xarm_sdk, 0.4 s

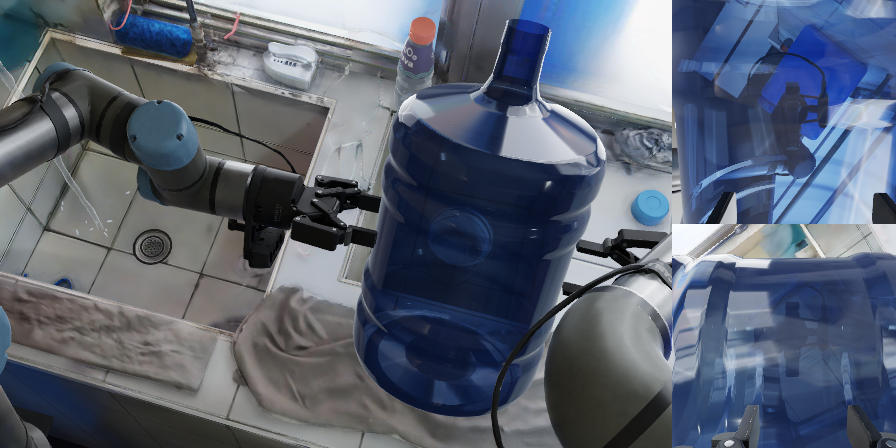R 377 -451 485, 0 100 0, -57 0 -82, 60. L 378 -202 485, 1 -100 0, 82 1 -57, 88. Camera -93 -261 1452, 42 11 -90, 25 -97 0
right.set_servo_cartesian([377.1, -451.5, 484.6, -89.8, 34.9, 0.1])
right.set_gripper_position(582)
left.set_servo_cartesian([378.3, -201.9, 485.5, -90.5, 55.0, 179.9])
left.set_gripper_position(850)

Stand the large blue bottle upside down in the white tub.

right.set_servo_cartesian([418.3, -448.6, 485.8, -90.0, 70.3, 0.0])
left.set_servo_cartesian([418.2, -202.1, 484.7, -89.9, 19.7, 180.2])
left.set_gripper_position(849)
